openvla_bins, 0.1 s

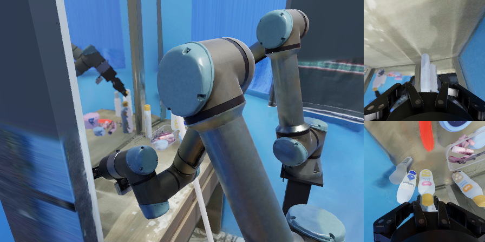R -34 -111 1421, -33 56 76, -82 24 -53, 42. L -301 171 901, -67 23 71, -64 31 -70, 67. Camera 645, 0 -91 -41

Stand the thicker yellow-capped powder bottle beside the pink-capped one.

127 125 126 128 128 128 8 128 128 128 128 128 128 196
